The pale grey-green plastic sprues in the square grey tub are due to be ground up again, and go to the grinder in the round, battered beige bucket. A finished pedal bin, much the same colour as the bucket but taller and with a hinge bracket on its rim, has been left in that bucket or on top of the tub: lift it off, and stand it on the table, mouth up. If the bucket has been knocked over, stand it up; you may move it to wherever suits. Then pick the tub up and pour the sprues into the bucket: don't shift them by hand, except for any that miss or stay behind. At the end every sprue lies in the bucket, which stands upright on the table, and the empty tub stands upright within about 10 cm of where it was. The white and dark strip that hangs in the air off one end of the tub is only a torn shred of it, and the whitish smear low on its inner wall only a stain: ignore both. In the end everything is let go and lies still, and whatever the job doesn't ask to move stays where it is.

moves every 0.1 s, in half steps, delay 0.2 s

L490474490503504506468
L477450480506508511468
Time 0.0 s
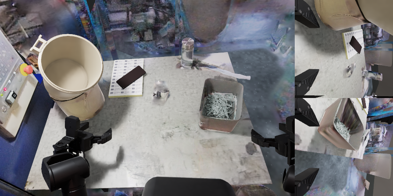C552 R598703362485559579598499519108e583694241 L429707376528559576594499466108e430699256

L467432474507514521473
L467428471506518528487e405468491
L470434473503518531500e404462496
L477444475502518533500
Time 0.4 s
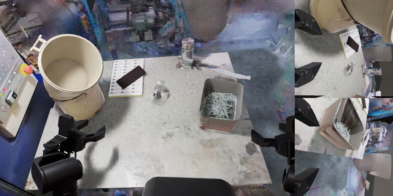C552 R598703362485559579598499519108e583694241 L425696372528559576590510459077e421696255

L484450479502516533500
L486452480500516534500
L486452480500518534500
L487452482500516534500
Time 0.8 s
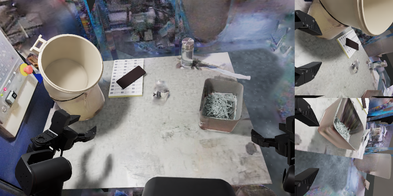C552 R598703362485559579598499519108e583694241 L420684367523564573580531448076e403687255

L487452482500514534500
L490454482499516533500
L490454485499516533500
L490452487499514535500
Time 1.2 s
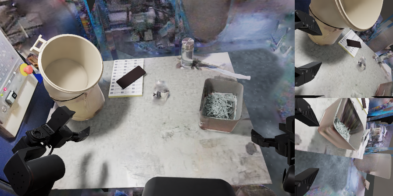C552 R598703362485559579598499519108e583694241 L417675364515569571563548439076e389675256

L493452487499512535500
L494454489498512534500
L496454493495512534500
L496452496495512534500
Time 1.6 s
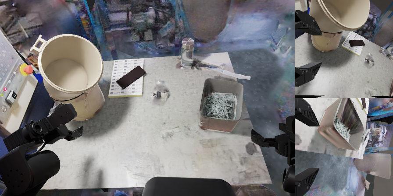C552 R598703362485559579598499519108e583694241 L415665361504573569543561433076e379660259

L497452500495512534500
L499454504493510535500
L500456508491510535500e486370534
L502456513489508534500
